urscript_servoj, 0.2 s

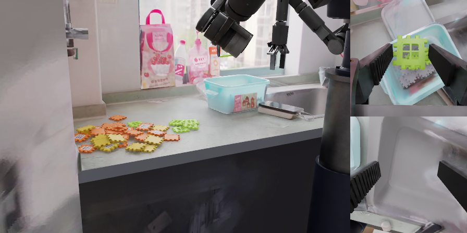R joints -57 64 90 -102 34 134 12, 466 -414 138, -1 4 -100, -4 -100 -4, 75. L joints -140 -112 152 -77 -27 85 -32, 554 -135 228, 31 -42 -85, -69 -72 10, 53. Camera -306 1113 409, 65 -71 -29, -74 -67 0
servoj([-0.9923, 1.1134, 1.5652, -1.7807, 0.5953, 2.3382, 0.2097]) # right
rq_move(0) # right
servoj([-2.4409, -1.9491, 2.6544, -1.3369, -0.4672, 1.4891, -0.5609]) # left
rq_move(73) # left

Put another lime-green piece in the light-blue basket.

servoj([-2.4501, -1.9459, 2.6667, -1.3301, -0.4702, 1.4885, -0.5732]) # left
rq_move(126) # left
